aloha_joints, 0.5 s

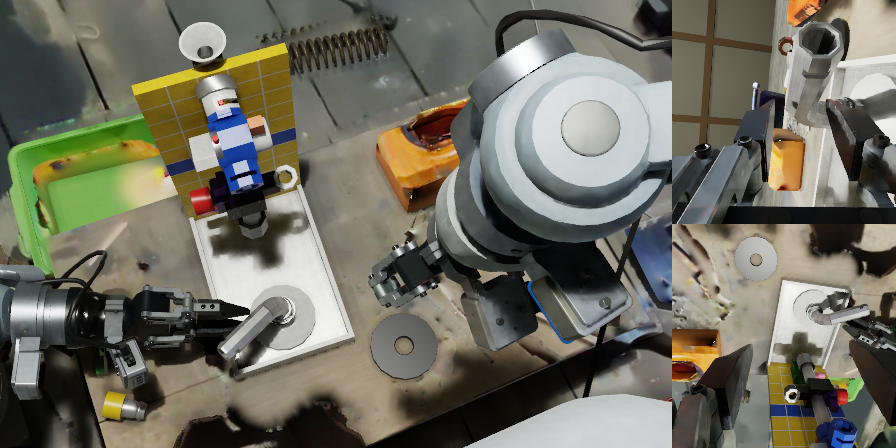R joints 84 36 -90 137 17 23 -69, 274 -115 337, 17 15 -97, -16 98 12, 65. L joints -19 -61 120 -64 54 -40 -77, 371 38 99, -34 -92 -17, -11 22 -97, 33. Camera 100 30 984, 35 -15 -92, -39 -92 0
[-0.337, -1.062, 2.102, -1.118, 0.940, -0.698, -1.350, 0.33, 1.463, 0.629, -1.572, 2.395, 0.305, 0.408, -1.198, 0.64]

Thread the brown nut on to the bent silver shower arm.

[-0.347, -1.059, 2.131, -1.085, 0.966, -0.704, -1.402, 0.34, 1.412, 0.361, -1.748, 2.409, 0.237, 0.286, -1.241, 0.64]
